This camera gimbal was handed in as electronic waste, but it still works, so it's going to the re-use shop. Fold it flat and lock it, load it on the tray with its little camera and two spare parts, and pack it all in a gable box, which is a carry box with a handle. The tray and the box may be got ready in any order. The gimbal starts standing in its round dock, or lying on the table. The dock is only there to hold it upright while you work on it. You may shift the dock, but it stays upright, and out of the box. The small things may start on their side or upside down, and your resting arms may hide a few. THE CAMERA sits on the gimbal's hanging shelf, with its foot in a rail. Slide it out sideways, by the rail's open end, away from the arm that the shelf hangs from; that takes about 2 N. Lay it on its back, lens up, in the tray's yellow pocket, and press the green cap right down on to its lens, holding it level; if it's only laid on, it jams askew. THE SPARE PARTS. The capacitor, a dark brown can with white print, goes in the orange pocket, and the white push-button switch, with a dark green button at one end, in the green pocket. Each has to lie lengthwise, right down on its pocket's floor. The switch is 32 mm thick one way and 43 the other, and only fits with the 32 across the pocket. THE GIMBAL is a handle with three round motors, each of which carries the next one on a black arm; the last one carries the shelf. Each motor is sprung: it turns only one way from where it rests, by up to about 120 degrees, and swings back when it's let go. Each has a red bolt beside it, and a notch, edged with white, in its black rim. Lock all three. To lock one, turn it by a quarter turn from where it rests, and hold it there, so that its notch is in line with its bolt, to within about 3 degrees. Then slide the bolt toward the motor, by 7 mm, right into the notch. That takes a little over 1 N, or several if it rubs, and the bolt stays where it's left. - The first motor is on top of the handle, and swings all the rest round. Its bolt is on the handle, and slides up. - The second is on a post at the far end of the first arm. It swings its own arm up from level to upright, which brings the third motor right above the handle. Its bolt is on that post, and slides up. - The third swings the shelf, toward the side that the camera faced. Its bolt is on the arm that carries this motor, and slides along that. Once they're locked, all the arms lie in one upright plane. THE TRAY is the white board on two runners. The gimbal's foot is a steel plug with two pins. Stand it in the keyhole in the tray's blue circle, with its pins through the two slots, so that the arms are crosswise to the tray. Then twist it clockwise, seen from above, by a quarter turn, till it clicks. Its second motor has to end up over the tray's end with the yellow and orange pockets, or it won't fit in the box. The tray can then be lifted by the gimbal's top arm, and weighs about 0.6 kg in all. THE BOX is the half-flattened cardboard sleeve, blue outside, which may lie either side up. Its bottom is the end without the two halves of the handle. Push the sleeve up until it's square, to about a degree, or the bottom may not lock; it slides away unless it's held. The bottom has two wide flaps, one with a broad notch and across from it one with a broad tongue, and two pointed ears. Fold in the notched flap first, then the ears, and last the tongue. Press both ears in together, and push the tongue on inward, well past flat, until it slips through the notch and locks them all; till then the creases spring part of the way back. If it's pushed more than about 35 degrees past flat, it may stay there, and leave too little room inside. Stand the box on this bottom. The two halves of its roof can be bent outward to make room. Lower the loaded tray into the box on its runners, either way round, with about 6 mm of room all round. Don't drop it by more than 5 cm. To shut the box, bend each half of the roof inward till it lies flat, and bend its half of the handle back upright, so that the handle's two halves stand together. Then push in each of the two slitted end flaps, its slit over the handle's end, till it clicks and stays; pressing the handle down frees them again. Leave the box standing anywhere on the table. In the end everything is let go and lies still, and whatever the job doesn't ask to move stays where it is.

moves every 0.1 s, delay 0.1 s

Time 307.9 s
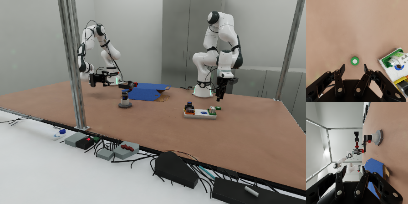C519 R415577633594499465501600499060e355476718 L627605571499600500437499423070e640457655

L498503501
L498503501
L498503501
L498503501
L498503501
L498502501
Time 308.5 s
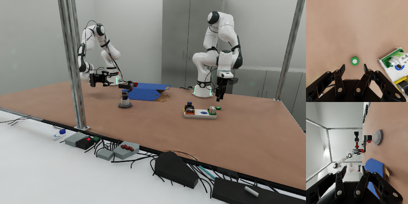C519 R415577633594499465501600499060e355476718 L627605571499600500437499423070e640457654

hold
hold
hold
hold
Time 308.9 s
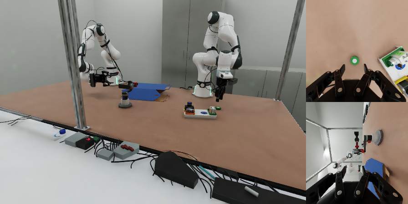C519 R415577633594499465501600499060e355476718 L627605571499600500436500423070e639457653

hold
L502512501
L502521502
L501525503
L501527504
L501525503
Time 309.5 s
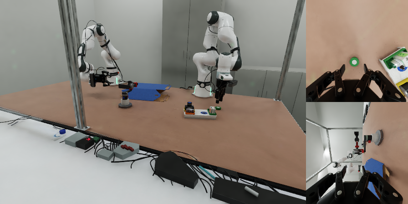C519 R415577633594499465501600499060e355476718 L627610571498600499436498423070e636457648

L502522502
L503516502
L503513503
L502512503
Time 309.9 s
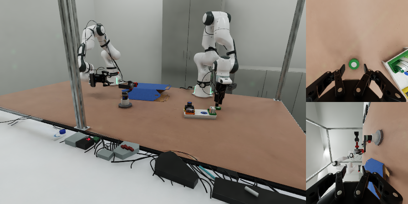C519 R415577633594499465501600499060e355476718 L627615571499600500436499423070e626457640

L501511503
L502512504
L501513504
L502511503
